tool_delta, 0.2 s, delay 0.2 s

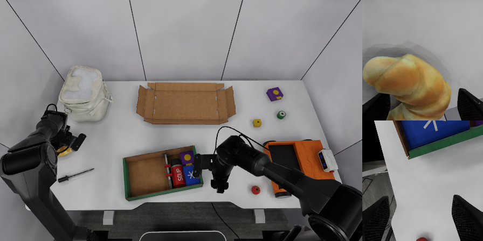R 125 754 197, -4 100 -7, 13 7 99, 64. L -490 831 327, -37 92 -11, -21 -20 -96, 70. Camera 856, 0 87 49, 100 0 0

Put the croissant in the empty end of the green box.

R394494500492508545501 L500500500500500500501
